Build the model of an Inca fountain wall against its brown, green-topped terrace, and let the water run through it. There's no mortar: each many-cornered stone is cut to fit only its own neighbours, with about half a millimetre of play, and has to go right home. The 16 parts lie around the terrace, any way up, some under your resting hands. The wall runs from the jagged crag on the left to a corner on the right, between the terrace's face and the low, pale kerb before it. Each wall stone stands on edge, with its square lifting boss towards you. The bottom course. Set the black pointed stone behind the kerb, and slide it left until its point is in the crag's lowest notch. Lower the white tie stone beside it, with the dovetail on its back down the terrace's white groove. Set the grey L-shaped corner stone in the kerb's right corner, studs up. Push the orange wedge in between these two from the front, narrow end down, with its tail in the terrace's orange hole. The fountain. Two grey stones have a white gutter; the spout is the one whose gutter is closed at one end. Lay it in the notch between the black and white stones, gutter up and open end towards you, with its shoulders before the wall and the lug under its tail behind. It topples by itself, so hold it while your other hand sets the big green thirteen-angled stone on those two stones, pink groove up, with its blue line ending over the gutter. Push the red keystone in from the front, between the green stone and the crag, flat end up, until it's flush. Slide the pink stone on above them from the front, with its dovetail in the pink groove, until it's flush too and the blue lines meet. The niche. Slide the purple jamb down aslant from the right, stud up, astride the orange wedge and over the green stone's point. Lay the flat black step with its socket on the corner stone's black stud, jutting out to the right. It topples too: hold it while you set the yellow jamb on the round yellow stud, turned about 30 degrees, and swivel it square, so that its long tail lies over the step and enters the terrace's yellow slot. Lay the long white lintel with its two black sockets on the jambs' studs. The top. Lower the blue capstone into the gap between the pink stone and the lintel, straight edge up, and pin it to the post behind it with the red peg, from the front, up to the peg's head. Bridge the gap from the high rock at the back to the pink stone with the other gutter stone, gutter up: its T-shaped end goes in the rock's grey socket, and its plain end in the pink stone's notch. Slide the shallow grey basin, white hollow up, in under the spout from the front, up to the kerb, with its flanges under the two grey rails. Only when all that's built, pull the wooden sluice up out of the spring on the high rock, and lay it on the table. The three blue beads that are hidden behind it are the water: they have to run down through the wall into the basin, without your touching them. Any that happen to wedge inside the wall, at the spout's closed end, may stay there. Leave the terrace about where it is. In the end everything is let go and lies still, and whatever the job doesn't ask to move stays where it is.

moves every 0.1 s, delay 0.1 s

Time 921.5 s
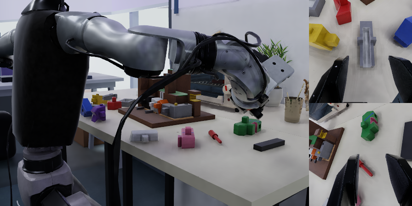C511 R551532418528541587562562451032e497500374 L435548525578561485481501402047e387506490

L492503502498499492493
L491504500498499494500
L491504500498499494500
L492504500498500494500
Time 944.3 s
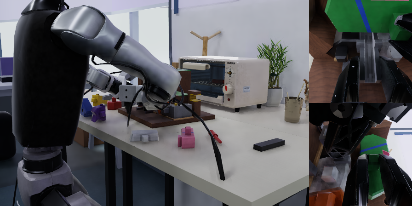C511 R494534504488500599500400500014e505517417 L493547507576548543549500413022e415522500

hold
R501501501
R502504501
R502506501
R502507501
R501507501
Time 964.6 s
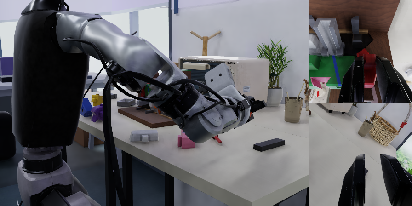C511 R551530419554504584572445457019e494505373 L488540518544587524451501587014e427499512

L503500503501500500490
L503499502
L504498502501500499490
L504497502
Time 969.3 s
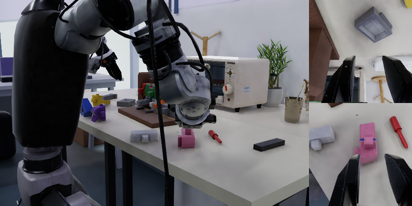C511 R520542419507551586600499492029e492484371 L468532542543587524452499588033e415489510

hold
R500505509
R499509516
R500510518501500500500
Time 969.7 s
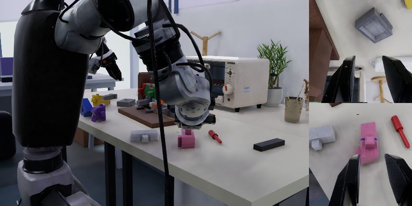C511 R519543420506551586600500493029e492485371 L468532542543587524452500588033e415489510

R501508516
R502506514
R502505513
R502503511
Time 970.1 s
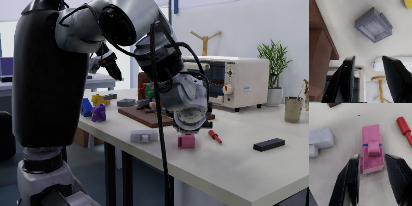C511 R519546425506551586600501493029e492489370 L468532542543587524452500588033e415488510

R502501508
R502501507
R502501509
R503501510
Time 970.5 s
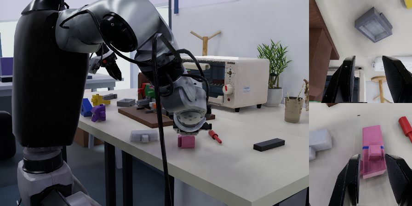C511 R519548428506551586600501493029e492491370 L468532542543587524452500588033e415488510

R503500508
R502500507
R502499505
R502498504
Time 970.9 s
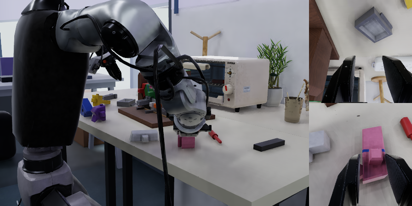C511 R519549429506552585600501493029e493493370 L468532542543587524452500588033e415488510

R502497504
R502496504
R502496503
R502496503
R502497503502500499476
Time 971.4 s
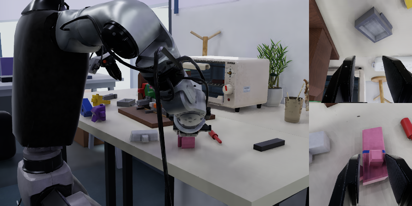C511 R519549429506551586600501493029e493493370 L468532542543587524452500588033e415488510

R501498502501500499476
R501499501501500500487
R501499500500500500493
R501499500500500500493
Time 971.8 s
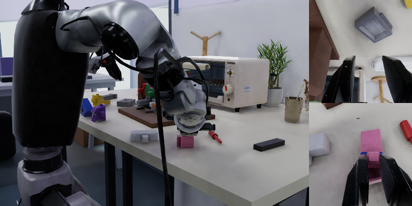C511 R520548430506550586600500493014e493493370 L468532542543587524452500588033e415488510

R500499500500500500493
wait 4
R500494500
R500488500
R499487503502498493490
R497490507504496486490
R492492515505494480490
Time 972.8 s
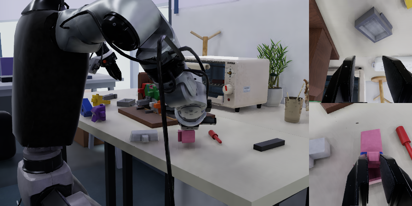C511 R520545430509549587600493494014e493490370 L468532542543587524452500588033e415488510

R488492520506493478490
R483491528506492478490
R481490532506492478490
R480490536504493479490
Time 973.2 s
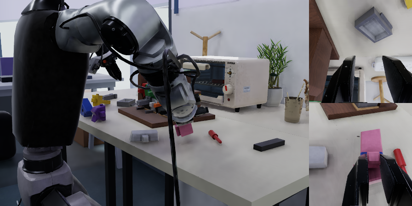C511 R517542437513542590596471500014e493492370 L468532542543587524452500588033e415488510

R480490537504494480490
R484493529503495485490
R484494529503495486490
R483493531503496485490
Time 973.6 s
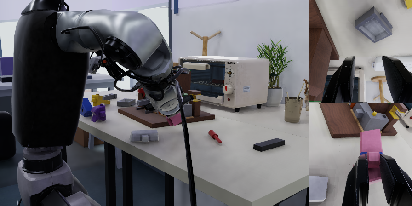C511 R511539449515535593588452504014e493498371 L468532542543587524452500588033e415488510

R481492532503496486490
R480494531502496486490
R480495533502496485490
R480494533503495485490
